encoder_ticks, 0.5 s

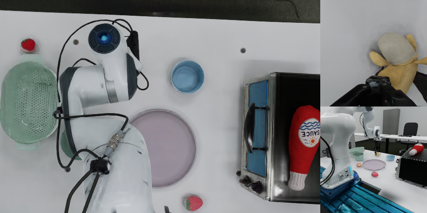R joints 9 47 2 -92 0 141 97, 684 130 23, 0 0 -100, -100 -7 0, 36. Camera 506 20 1039, 4 -3 -100, 2 -100 3
2153,2582,2067,997,2049,3647,3152,36

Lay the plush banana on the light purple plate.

2136,2368,2068,780,2056,3646,3135,0
